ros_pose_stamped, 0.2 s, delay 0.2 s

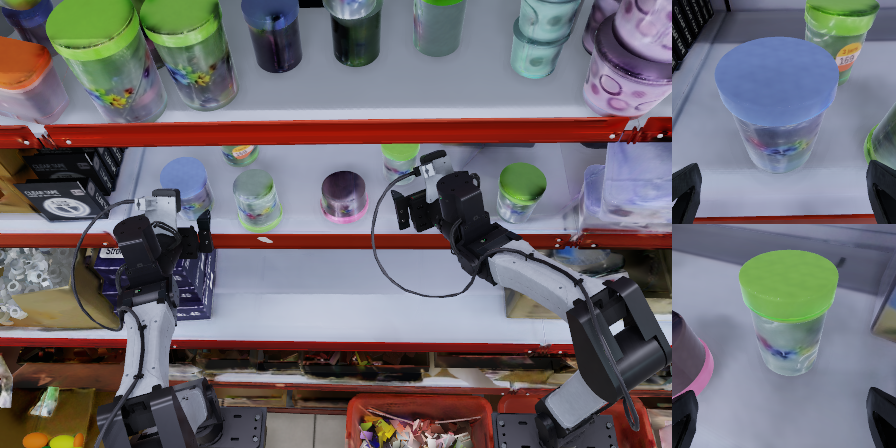R 404 -76 401, 83 38 -42, 42 -91 1, 98. L 339 367 402, 92 0 -39, 0 -100 0, 98. Camera -250 -1 1339, 52 7 -85, 4 -100 -6
right_pose: {position: {x: 0.4044, y: -0.0765, z: 0.4008}, orientation: {x: -0.821, y: -0.182, z: -0.529, w: 0.113}}
right_gripper: {position: 0.0982}
left_pose: {position: {x: 0.3385, y: 0.3665, z: 0.4023}, orientation: {x: 0.835, y: -0.001, z: 0.550, w: 0.002}}
left_gripper: {position: 0.0982}

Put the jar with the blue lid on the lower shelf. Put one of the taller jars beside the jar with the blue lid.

right_pose: {position: {x: 0.4661, y: -0.0536, z: 0.3787}, orientation: {x: -0.830, y: -0.153, z: -0.528, w: 0.094}}
left_pose: {position: {x: 0.4020, y: 0.3704, z: 0.3760}, orientation: {x: 0.845, y: 0.007, z: 0.535, w: -0.003}}
